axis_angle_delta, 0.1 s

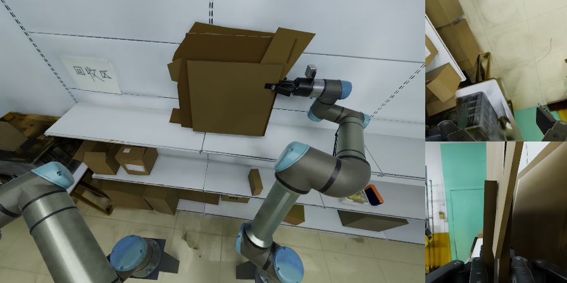R 593 -203 827, 7 100 -1, 100 -7 -6, 25. L 97 667 632, 20 43 -88, -92 40 -2, 87. Camera -56 1 1184, 65 2 -76, 7 -100 3

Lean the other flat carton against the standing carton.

right position: 0.4 -0.3 -0.3; rotation: 0.66 0.75 -0.01 0.5; gripper: 0.0
left position: 0.0 0.0 0.0; rotation: -1.00 -0.09 -0.02 0.1; gripper: 8.7
